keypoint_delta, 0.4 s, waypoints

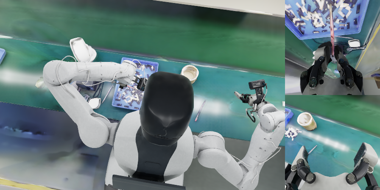R 548 1148 373, -18 58 79, 98 1 22, 120. L -109 1246 442, -13 99 11, -35 6 -93, 6. Camera 1428, 0 96 29, 100 0 0

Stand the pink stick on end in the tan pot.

L609487506481487558493488533
